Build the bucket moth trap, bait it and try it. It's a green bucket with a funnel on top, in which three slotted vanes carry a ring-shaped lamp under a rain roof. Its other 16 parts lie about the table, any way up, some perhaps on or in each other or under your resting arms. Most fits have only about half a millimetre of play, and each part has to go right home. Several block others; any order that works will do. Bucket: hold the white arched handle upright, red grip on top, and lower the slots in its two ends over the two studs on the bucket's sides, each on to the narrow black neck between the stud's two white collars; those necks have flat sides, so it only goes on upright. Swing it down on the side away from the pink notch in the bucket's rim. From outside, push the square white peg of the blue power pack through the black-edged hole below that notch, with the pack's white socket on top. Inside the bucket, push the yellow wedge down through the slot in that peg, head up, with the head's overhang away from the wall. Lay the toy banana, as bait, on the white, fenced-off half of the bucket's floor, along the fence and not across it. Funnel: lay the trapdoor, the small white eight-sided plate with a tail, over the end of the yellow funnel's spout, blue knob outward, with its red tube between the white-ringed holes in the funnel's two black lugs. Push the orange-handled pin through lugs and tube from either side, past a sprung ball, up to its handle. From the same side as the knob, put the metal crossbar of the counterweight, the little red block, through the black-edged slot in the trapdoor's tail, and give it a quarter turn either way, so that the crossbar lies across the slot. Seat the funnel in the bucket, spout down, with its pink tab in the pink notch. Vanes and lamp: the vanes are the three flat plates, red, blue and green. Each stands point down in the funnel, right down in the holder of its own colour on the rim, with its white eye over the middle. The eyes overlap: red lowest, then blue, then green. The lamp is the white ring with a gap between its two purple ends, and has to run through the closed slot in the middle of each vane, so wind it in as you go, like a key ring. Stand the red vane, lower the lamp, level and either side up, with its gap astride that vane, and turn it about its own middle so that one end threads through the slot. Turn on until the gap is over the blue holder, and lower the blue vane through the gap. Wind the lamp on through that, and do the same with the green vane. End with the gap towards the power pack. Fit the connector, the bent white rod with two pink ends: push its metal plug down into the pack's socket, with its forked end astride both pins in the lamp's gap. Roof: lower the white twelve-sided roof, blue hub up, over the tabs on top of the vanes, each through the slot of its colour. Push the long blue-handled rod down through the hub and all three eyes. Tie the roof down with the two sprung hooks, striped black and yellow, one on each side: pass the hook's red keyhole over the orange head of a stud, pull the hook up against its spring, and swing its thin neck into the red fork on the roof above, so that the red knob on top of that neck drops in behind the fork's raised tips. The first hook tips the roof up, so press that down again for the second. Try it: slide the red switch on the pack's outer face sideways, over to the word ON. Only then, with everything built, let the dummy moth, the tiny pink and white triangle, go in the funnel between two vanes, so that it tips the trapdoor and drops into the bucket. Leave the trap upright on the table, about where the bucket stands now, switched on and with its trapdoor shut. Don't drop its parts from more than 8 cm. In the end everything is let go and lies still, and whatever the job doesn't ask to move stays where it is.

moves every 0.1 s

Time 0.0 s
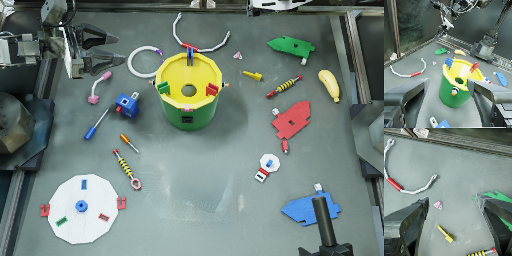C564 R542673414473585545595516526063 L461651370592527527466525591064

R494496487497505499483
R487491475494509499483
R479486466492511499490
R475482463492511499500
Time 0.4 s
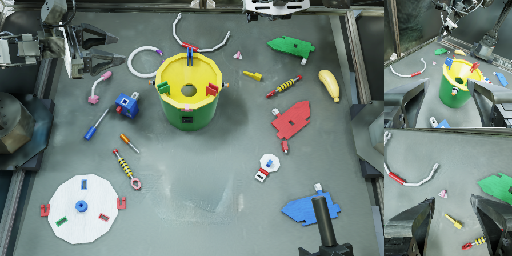C564 R539672406480589541598516513047 L461651370592527527466525591064

R478483467493510500500
R479483468492510500500
R479483467492512500500
R479484468492511499500
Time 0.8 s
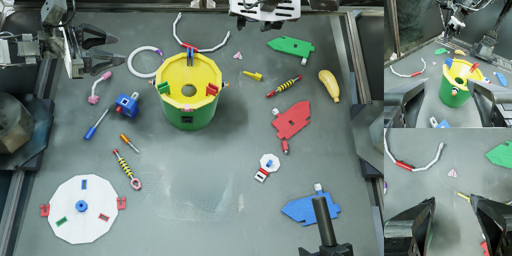C564 R533668395487593533599515497047 L461651370592527527466525591064

R479483467492511499500
R479483465492511499500
R480484467493511500500
R480483466492511500500
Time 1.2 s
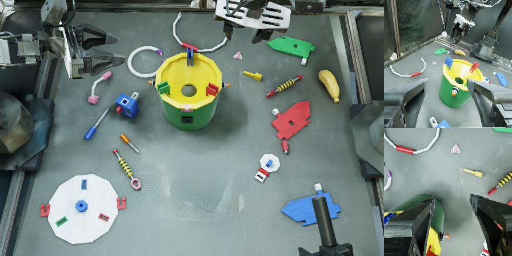C564 R527664385492596526598512484047 L461651370592527527466525591064

R478482465492512500500
R480484467492511500500
R479484465492510500500
R479483463492511500500
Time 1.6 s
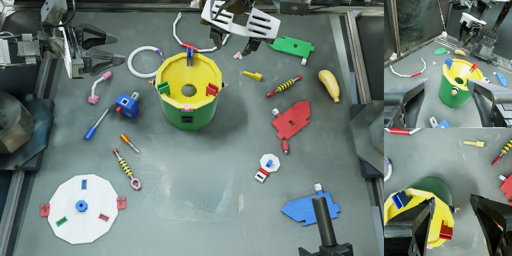C564 R520660373497599516594508467047 L461651370592527527466525591064

R481484466492511499500
R481487465492510499500
R483489467492510500500
R483489469493509501500
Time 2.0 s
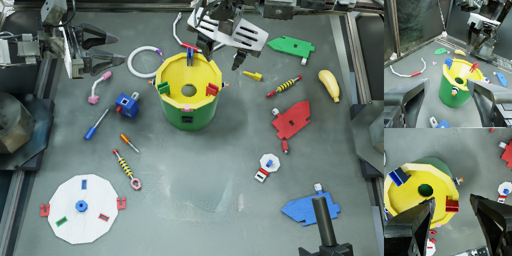C564 R514657362500600506589503454047 L461651370592527527466525591064

R488490478496506501500
R490494482497505501500
R491497484497505501500
R492497485497504501500
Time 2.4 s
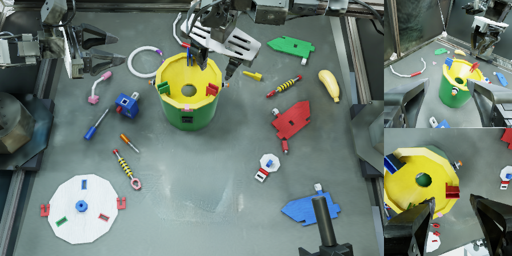C564 R511658357501600502585500448047 L461651370592527527466525591064

R494499489
R496501493
R498503496
R499505495
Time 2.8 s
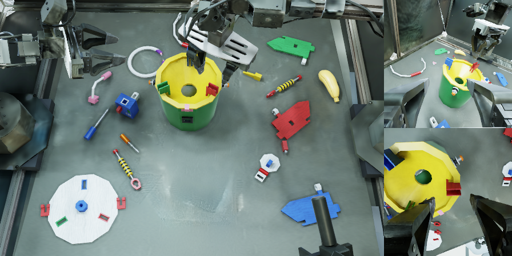C564 R510659356500600501585501447047 L461651370592527527466525591064

R500505496
R500505495
R500502496
R500501495
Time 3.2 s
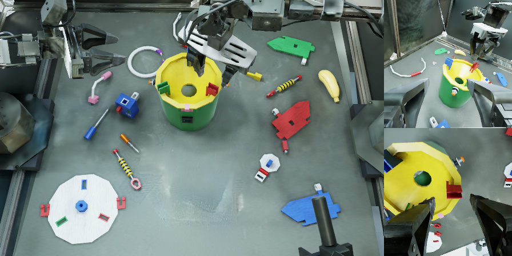C564 R509661356500600501585501447047 L461651370592527527466525591064

R501499496
R501497496
R501498495
R501498496
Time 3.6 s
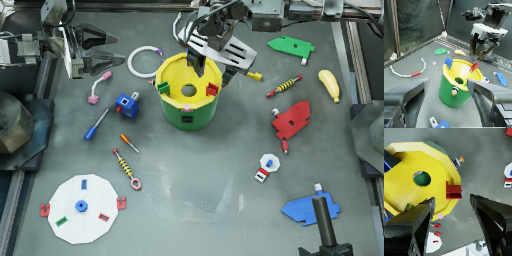C564 R510662355500600501585500447047 L461651370592527527466525591064

R500497496
R500497498
R500497499
R500498499
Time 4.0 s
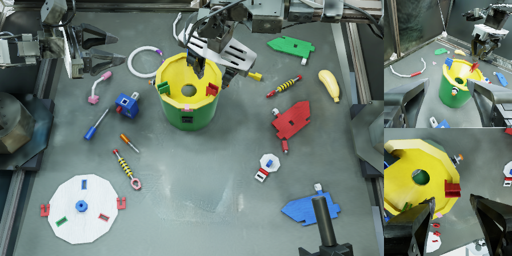C564 R509662354500600501585500447047 L461651370592527527466525591064

R500497501
R500498501
R500498500
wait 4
R501506500
R501511501499501500500
